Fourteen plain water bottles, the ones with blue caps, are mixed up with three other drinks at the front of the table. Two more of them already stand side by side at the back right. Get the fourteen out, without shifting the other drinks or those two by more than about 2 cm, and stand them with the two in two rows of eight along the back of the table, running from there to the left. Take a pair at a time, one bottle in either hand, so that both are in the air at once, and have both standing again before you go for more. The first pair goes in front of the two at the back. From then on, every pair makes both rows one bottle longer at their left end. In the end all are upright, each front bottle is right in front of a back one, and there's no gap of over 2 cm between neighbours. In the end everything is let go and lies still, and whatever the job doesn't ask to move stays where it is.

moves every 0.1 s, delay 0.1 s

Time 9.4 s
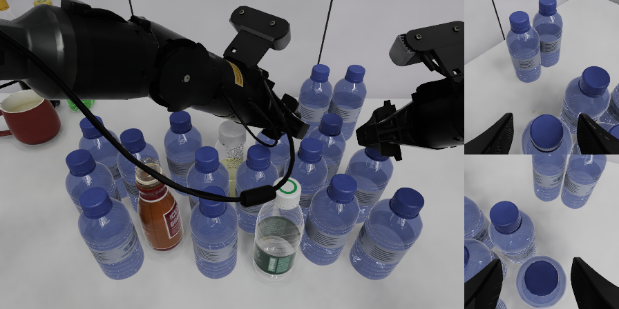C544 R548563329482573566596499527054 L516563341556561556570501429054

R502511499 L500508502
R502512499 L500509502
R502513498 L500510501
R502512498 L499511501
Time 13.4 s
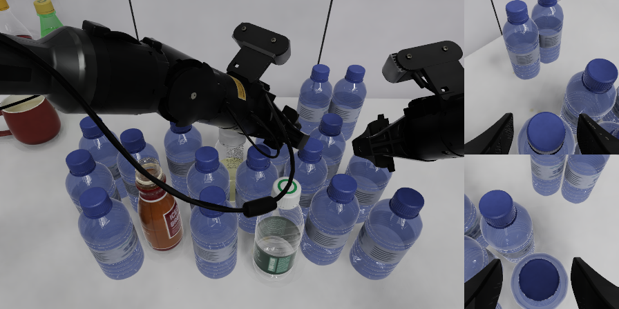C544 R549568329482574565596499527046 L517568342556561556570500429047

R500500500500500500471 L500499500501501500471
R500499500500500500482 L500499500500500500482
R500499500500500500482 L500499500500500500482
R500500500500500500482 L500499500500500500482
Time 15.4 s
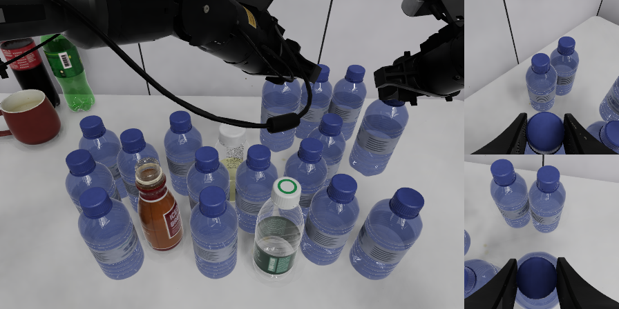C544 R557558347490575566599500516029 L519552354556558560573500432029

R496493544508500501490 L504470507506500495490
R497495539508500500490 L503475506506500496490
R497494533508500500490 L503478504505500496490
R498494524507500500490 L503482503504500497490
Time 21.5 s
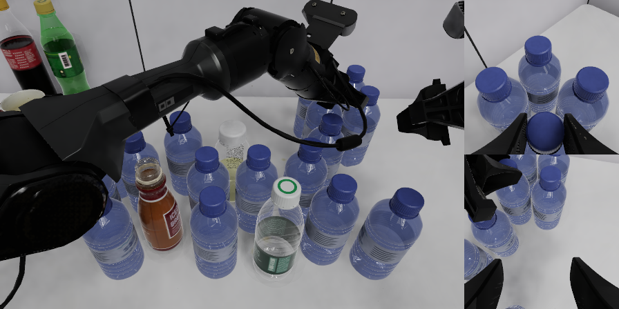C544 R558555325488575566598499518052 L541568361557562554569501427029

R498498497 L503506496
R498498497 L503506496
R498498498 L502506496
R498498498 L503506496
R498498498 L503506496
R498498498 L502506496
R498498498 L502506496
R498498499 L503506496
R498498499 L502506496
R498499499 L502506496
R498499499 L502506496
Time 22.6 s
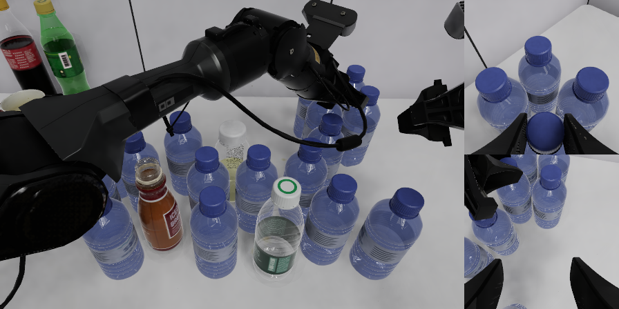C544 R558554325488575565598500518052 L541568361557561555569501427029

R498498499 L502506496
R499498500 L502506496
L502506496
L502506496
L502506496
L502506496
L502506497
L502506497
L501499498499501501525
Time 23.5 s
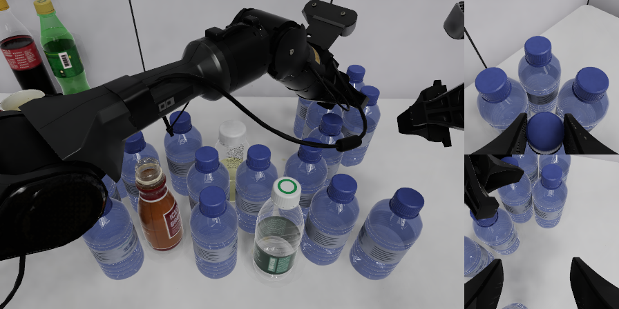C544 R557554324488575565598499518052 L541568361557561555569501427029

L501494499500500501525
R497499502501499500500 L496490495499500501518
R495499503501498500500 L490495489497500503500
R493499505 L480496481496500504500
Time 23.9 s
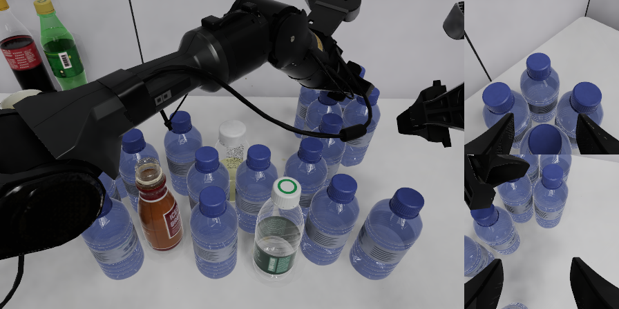C544 R557554324488575565598499519052 L541562361558559556569501427052

R491499506501497500500 L473492478496500504500
R493500506 L480496484497500503500
R494501507 L476498485497499503500
R493502508500499500500 L469501485497498503500
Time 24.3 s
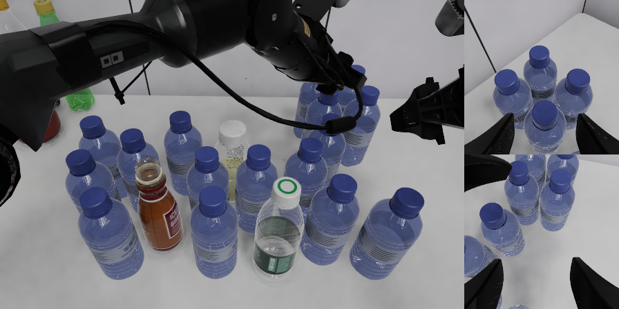C544 R555554325486574565598499522052 L535556355558560555569501427052

R492502508500498500500 L462502483496497504500
R491502508 L459500485497496504500
R491502509500498500500 L457500487496496503500
R491502509 L454502488496495504500
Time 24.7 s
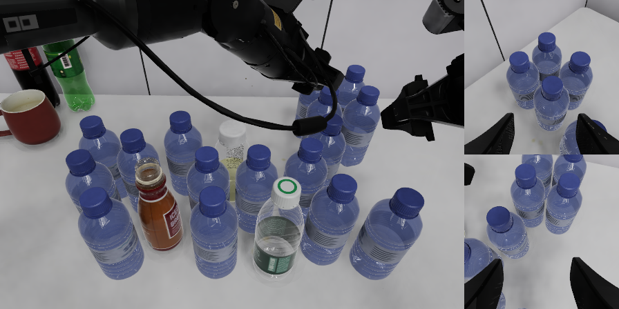C544 R552554326485575565597499524052 L524552350555562555570501429052

R494502508 L468506492496497503500
R493502508501499500500 L468507491496496503500
R492501509501498500500 L464508489496496504500
R490501511 L457508487495495504500
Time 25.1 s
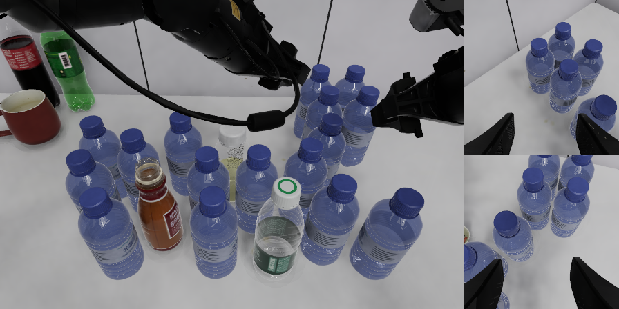C544 R550554328483575564597500526052 L513550346553563557573501432052

R493501509 L469508492496496503500
R492502509501498500500 L468508493496496503500
R491502509 L463509491496495503500
R489501510501497500500 L456510488495494504500
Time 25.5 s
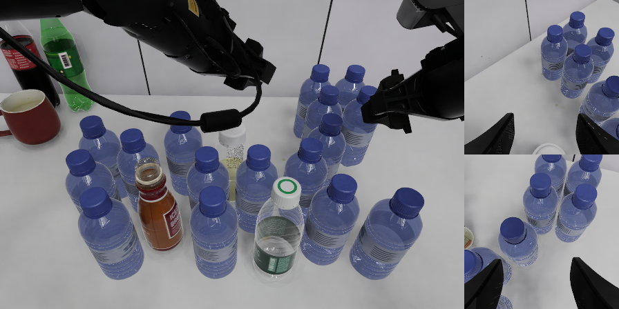C544 R547554330482575564596500528052 L502548343549565558576501435052

R492501508 L468510492496495503500
R493501509 L467510493495495503500
R491502509501498500500 L463511491495494504500
R489502510 L456511488494493504500
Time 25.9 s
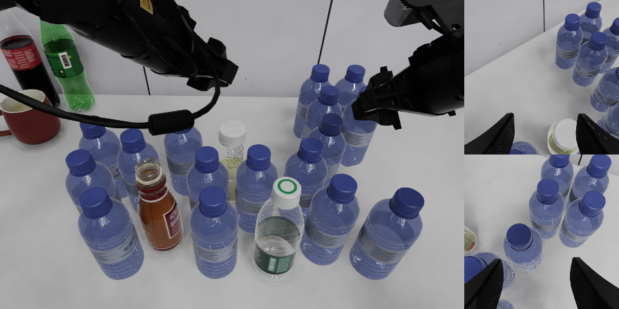C544 R545554331480575564595499530052 L491547341545566560579501439052

R492501508 L467511491494494503500
R493501508500499500500 L466513491494494504500
R493502508 L462515489493493504500
R492503508500498500500 L454516487492492504500
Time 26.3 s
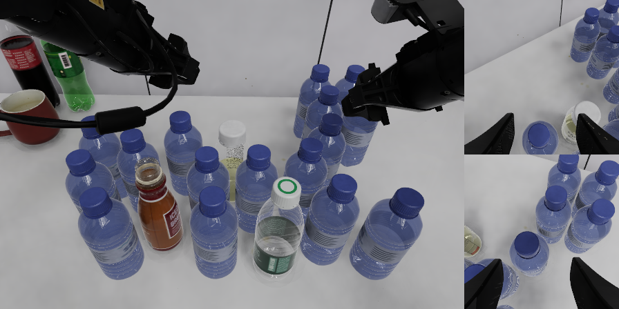C544 R542554333479574563595499532052 L480545339541566563583501444052

R494504506 L466515490493493504500
R495504506 L466516490493493504500
R494504507 L463518489492492503500
R493504508501499500500 L456519489492490504500
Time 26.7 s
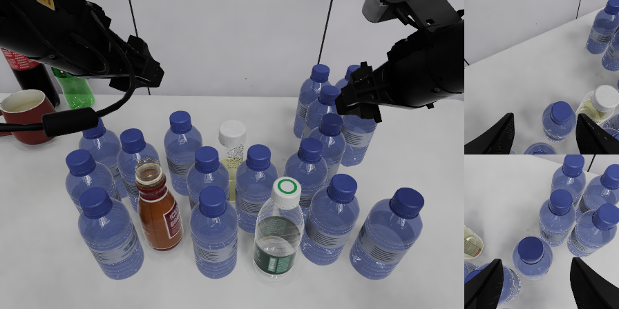C544 R540554334478575563594499534052 L469545337536567565587501451052

R493505508 L454521491492489504500
R494505509 L459523492492490503500
R495505508 L465524493492491503500
R497504507 L477520494493494503500
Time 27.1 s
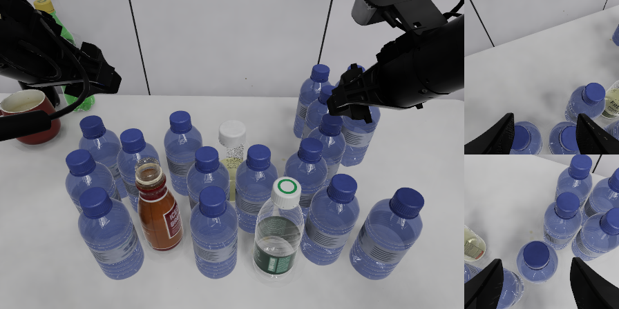C544 R538556336477575563594499535052 L456547335527570566592501461052

R497504506 L484522497494496502500
R498504507 L487523498494497502500
R498504507 L487525499494497502500
R498504506501499500500 L489523500494497502500
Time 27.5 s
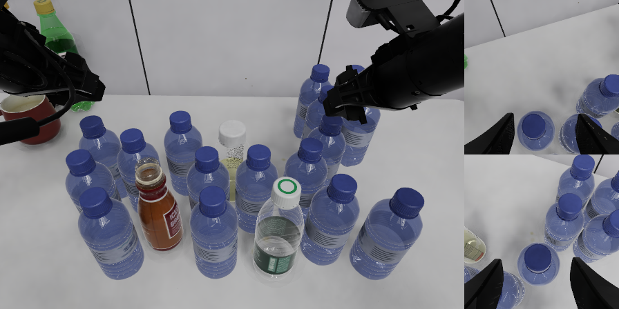C544 R537556336477575563594499535052 L451550335524571566594501465052

R498503505 L492522500495497501500
R499503505 L495523500494498501500
R499504506 L496525501494499501500
R499505506 L497526501494499502500
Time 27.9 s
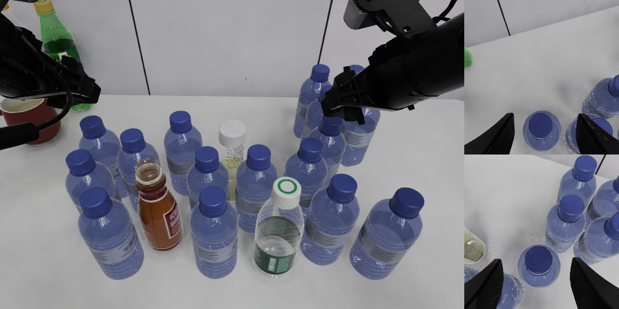C544 R537557337477574563593499536052 L449551336522571567594501467052

R500505506 L497526501494499501500
R500503505 L497524500494499501500
R500503504 L497521498494499502500
R500503504 L498520497494499502500
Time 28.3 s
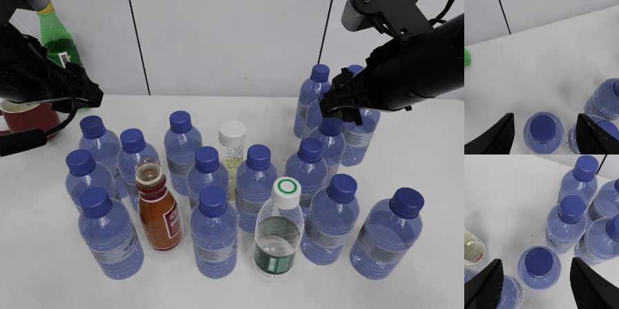C544 R537558337477574563593499536052 L449554337522571567595501467052

R500503504 L498519497494499502500
R500503504 L497519497494499501500
R500503504 L497518497494499502500
R501503504 L498518496494500502500
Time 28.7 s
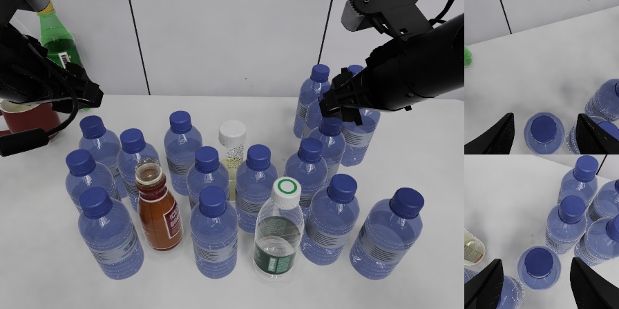C544 R537558338477574563593499536052 L449554338522571567595501468052

R501502504 L497518496494500502500
R500502504 L497518496494500502500
R500503504 L497518497494500502500
R501503504 L498518496494499501500
R501503504 L498518496494499501500
R500502504 L498518496493499501500
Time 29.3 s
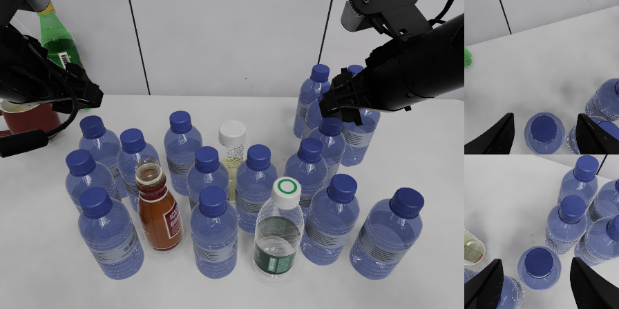C544 R537558338477574563593499536052 L449554338522571567595502468052

R500502504 L497518497494499501500
R501502504 L497518497494499502500
R500505505 L498528498492499502500
R500508506 L498539499490499503500
R499511508 L498550499489499503500
R499512508 L497553498489499503500
R500512506 L497545498491499502500
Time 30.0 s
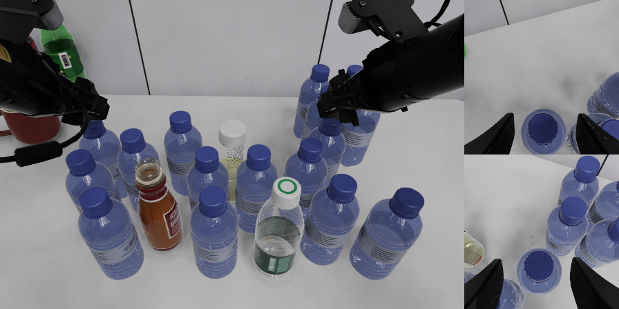C544 R536559339476574563593499536052 L449561338521574564595501468052

R500513505 L497539497492499502500
R500514505 L496536496493499502500
R500515505 L496534495493499502500
R501516504 L496527495494499502500
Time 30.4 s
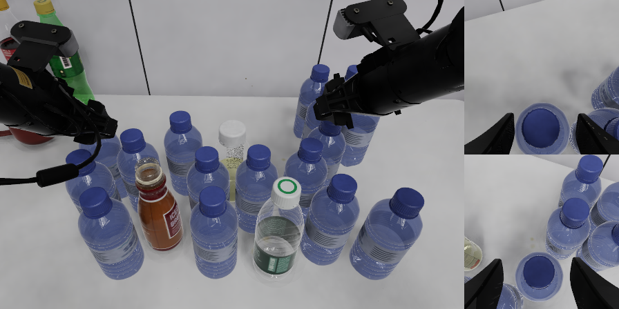C544 R536561340476574563593499536052 L449569339520576562595501468052

R501516504 L496520495495499502500
R501515503 L496516496495499501500
R501514503 L496513497495499501500
R501514503 L497511497496500501500
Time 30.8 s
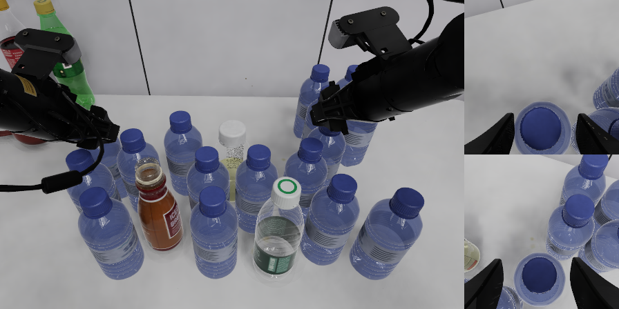C544 R535564341476574563593499536052 L449571339520576562595501468052

R501513503 L497511497496500501500
R501513502 L498509498497499501500
R501513502 L498507499
R501511501 L497507499497499500500
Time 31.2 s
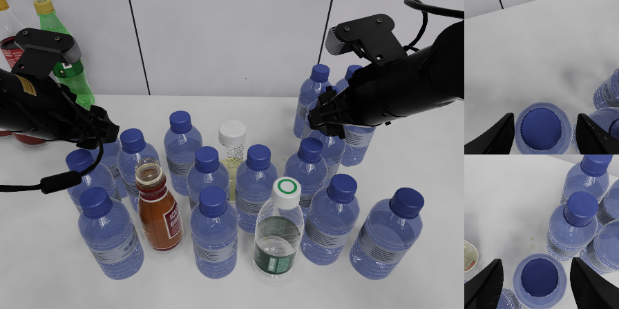C544 R535566341476574563593499536052 L449571339520575563595501468052

R502509501 L497508499497499501500
R502507501 L497508499497500501500
R502507501 L498508498497499501500
R502507501 L497508498497499501500
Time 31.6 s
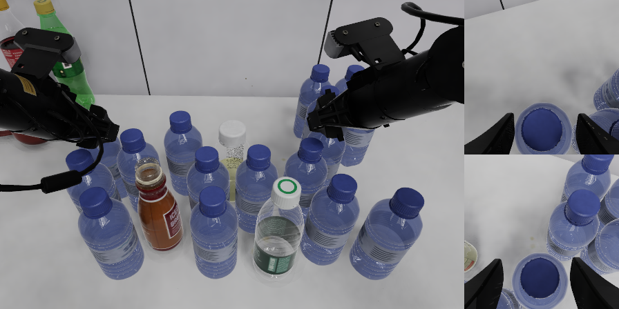C544 R535567342476574563593499536052 L449570339520575563595501468052

R502507501 L497508498497499501500
R502507501 L497508498496499501500
R502507501 L497508498496499501500
R502507501 L497508498496499501500
R502506501 L497509498496499501500
R502506501 L497509498496499501500
R502506501 L497509497496500501500
R502506501 L497509497496500501500
R502506501499501500460 L498509497496500501460
